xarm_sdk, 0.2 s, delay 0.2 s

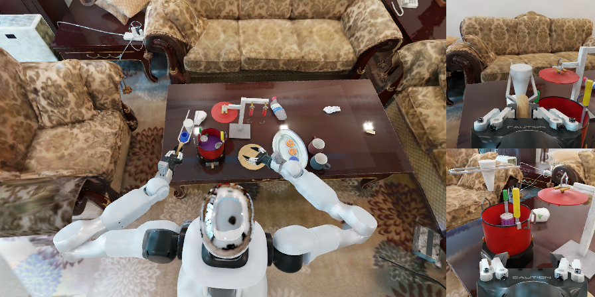R 545 -103 230, 56 68 -47, 77 -64 0, 70. L 511 265 314, 94 -15 -32, -16 -99 0, 20. Camera -91 8 1405, 48 2 -87, 6 -100 1
right.set_servo_cartesian([545.0, -103.3, 230.0, 179.5, -62.1, 50.8])
right.set_gripper_position(584)
left.set_servo_cartesian([511.3, 265.2, 313.6, -179.4, -71.5, -10.1])
left.set_gripper_position(168)

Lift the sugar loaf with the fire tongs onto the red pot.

right.set_servo_cartesian([545.0, -103.4, 229.9, 179.7, -62.0, 50.6])
right.set_gripper_position(591)
left.set_servo_cartesian([488.9, 192.8, 316.4, -179.9, -71.9, -10.7])
left.set_gripper_position(0)
